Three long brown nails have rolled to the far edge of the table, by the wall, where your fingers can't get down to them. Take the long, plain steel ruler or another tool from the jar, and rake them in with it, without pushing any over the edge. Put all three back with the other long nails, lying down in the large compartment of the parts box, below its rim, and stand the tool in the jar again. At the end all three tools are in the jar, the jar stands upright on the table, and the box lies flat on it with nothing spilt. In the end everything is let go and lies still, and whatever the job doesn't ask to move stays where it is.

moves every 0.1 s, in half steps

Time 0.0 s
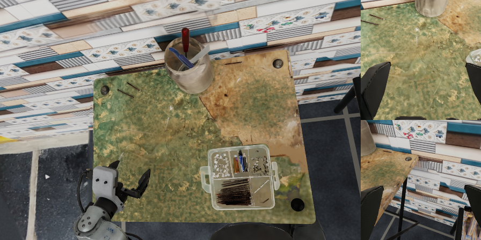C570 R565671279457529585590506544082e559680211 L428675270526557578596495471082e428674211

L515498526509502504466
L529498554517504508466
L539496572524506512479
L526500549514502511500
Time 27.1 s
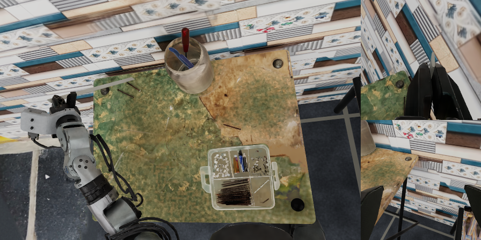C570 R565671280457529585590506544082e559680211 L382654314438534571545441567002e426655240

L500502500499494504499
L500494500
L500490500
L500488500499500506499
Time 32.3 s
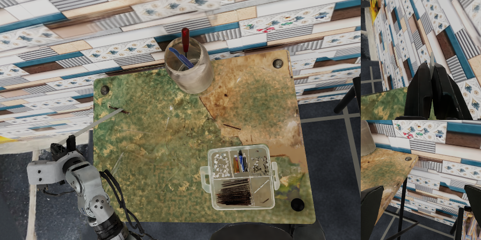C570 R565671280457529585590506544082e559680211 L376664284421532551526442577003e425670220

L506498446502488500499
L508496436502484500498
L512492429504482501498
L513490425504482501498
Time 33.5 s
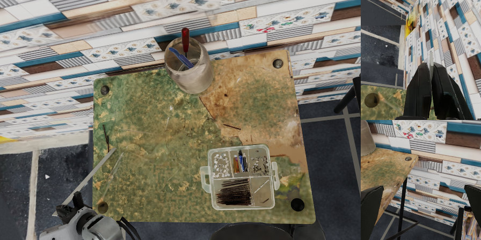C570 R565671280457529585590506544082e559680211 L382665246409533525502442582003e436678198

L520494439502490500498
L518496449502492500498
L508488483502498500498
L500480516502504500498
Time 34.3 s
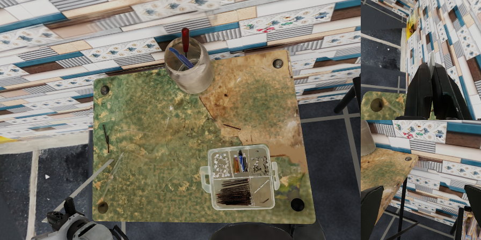C570 R565671280457529585590506544082e559680211 L380656245410533528506445584002e431672196

L472440526507524497499
L487472511509512496499
L499492504509504498499
L501492506506504499499
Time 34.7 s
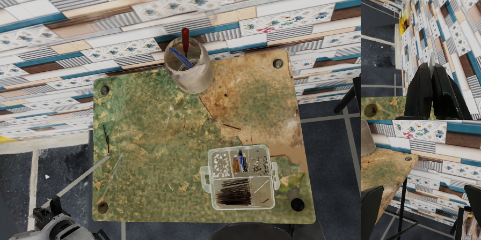C570 R565671280457529585590506544082e559680211 L377651247412534534511445583002e427667196

L501490506506504501499
L501490504506504501499
L501490504506502501499
L502494502
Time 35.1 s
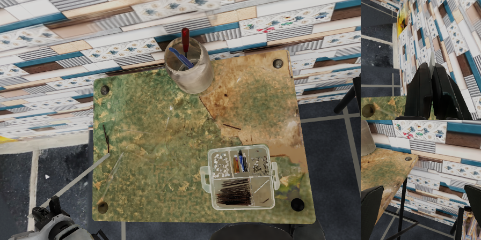C570 R565671280457529585590506544082e559680211 L377651247413533536512443582002e427667196

L502496502
hold
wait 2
L494518519511494505499
L486536536523486507499
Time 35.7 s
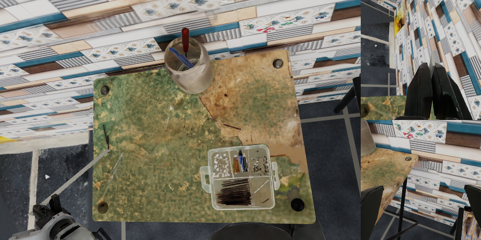C570 R565671280457529585590506544082e559680211 L377652249412531537511438578002e427668199

L491534557519478508499
L502518572509474506499
L506506557501480504499
L511498550492478500499
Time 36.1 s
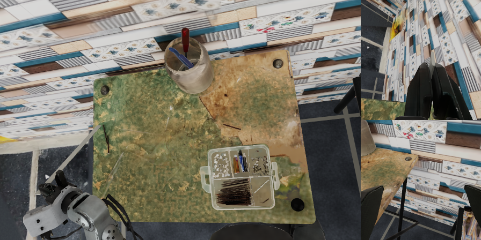C570 R565671280457529585590506544082e559680211 L377654260408526528503432573002e428673212

L514494546486476499499
L516484547488478499499e499486586
L515498534486480499499e520502584
L514500530486482499499
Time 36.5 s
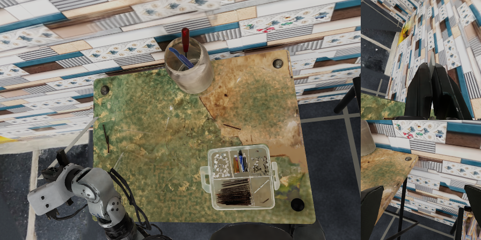C570 R565671280457529585590506544082e559680211 L379651268406528516493435575002e428672225

L512502519485486501499
L511502515489488502499
L513506513491488502499
L515504516494490501499
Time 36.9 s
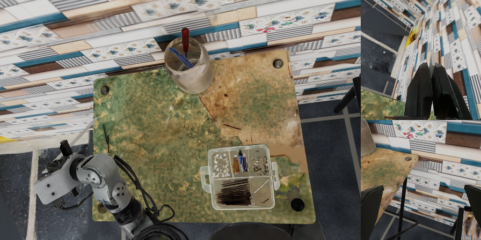C570 R565671280457529585590506544082e559680211 L381652271405530508487438577002e433673234

L513504513493492503499
L512502511495492503499
L513502513496492501499e531504534
L515502516498494502499e536504539
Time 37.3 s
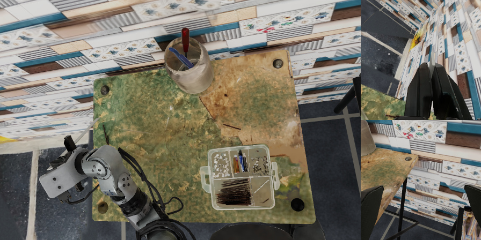C570 R565671280457529585590506544082e559680211 L382654273405531502482440578002e437674238

L511500513496496501499
L505492505497496505499
L506492508
L508492510
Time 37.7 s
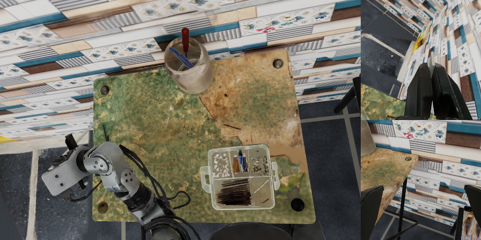C570 R565671280457529585590506544082e559680211 L382655272405530499480441578002e439674241

L508492510
L508492510
L506494508
L505496505
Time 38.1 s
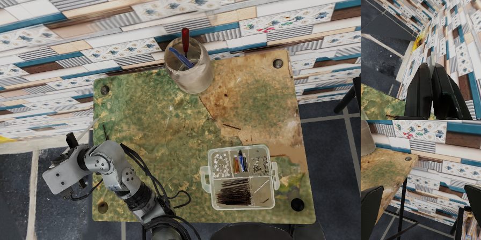C570 R565671280457529585590506544082e559680211 L383654273404529499481440578002e440674241

L502498502
hold
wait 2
L500518500
L498538498
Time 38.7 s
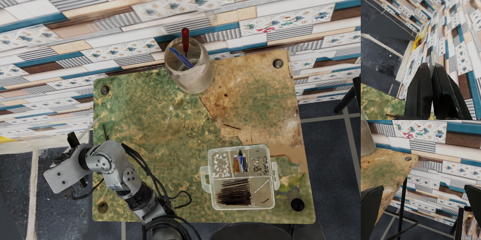C570 R565671280457529585590506544082e559680211 L383656274404529500482441578002e441675241

L500546492
L499538487e536526496
L500524482e537522500
L502518472
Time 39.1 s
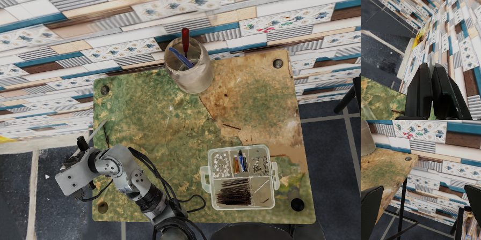C570 R565671280457529585590506544082e559680211 L384662272405530501482440578002e446680239

L502504466
L505504466
L511504461e524514493
L516504456e532516495
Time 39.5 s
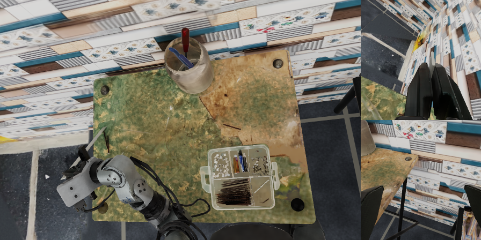C570 R565671280457529585590506544082e559680211 L386663266404529501482440578002e448682237

L515504450
L514500446
L515502450
L516504456e524510493
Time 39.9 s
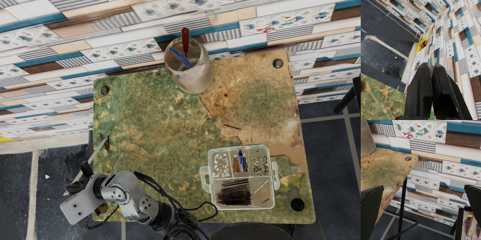C570 R565671280457529585590506544082e559680211 L388662257404528499482440578002e451684234

L508498483e523498517
L498490508
L481474522494506501499
L471468528494512501499
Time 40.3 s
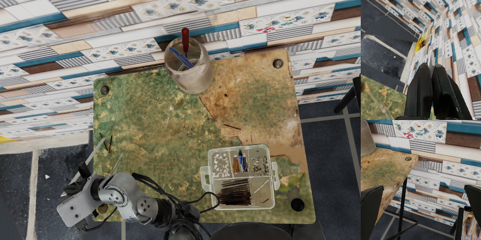C570 R565671280457529585590506544082e559680211 L387659258404528501483439578002e452682239

L459448530496524499499e455450545
L450434530497532497499e445428553
L465456521495526497499
L484496515491516496499
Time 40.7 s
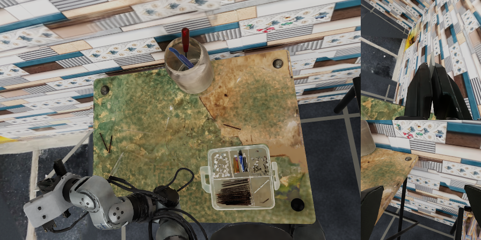C570 R565671280457529585590506544082e559680211 L380648261405528512492439579002e444672246

L501512513492508498499
L502504509
L502502509
L502500509
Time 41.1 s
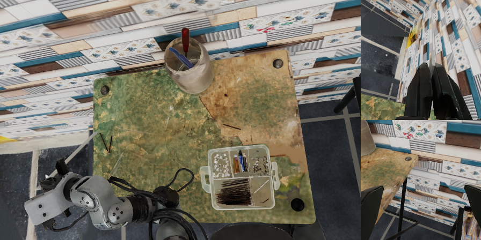C570 R565671280457529585590506544082e559680211 L380649261405529513493441581002e444673246

L502500509
L501500506
hold
hold
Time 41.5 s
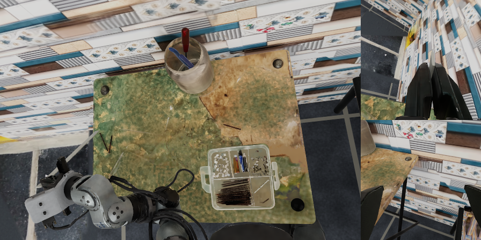C570 R565671280457529585590506544082e559680211 L380649262405529514494442581002e443673246

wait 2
L499490514492512506499
L498482528484522515499
L499478539479530522499
L505478542477534521499
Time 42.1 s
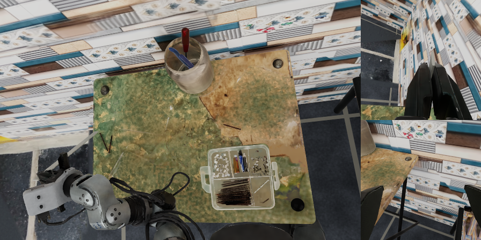C570 R565671280457529585590506544082e559680211 L380647267405522524510449585002e441673244

L509478541476534523499
L514480540476534523499
L517484541478532524499
L519482541478532524499
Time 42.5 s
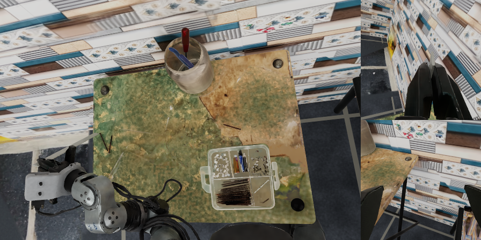C570 R565671280457529585590506544082e559680211 L383644274410513541534464587002e437673240

L520484539478532524499
L523484536478532524499
L525486534479532522499
L525488534477530521499
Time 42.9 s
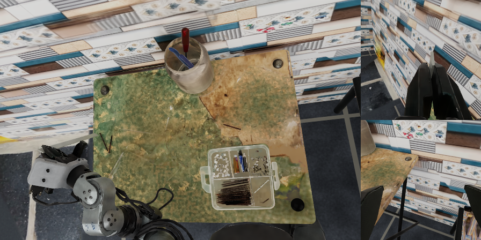C570 R565671280457529585590506544082e559680211 L388641281418507557555482581002e433672236

L525490534477530521499
L527492533477530521499
L528494531477530519499
L528494531477530519499e467472466
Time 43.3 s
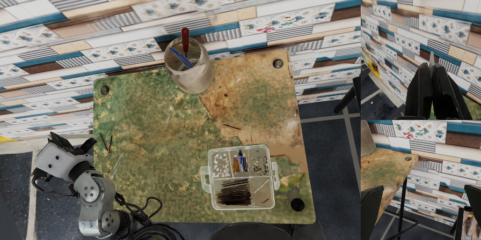C570 R565671280457529585590506544082e559680211 L394640287430506572572503570002e428668232

L528496529475528519499e465468463
L530498529477530519499
L533496528480530518499
L529498525480528518499
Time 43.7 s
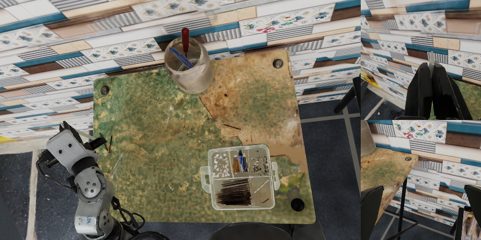C570 R565671280457529585590506544082e559680211 L400642293446512583583523551002e423663226

L530500523480526518499
L530506521479526520499
L531510519479526520499
L529512517479526520499
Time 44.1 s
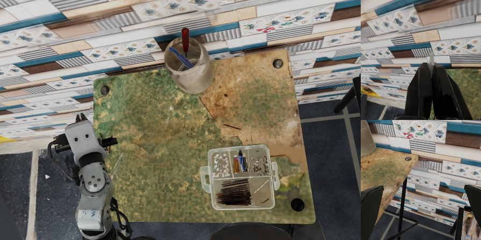C570 R565671280457529585590506544082e559680211 L408646297462521590588539528002e420657223

L528514514483524521499
L524512512485520519499
L517506508493516515499
L511498505497512514499
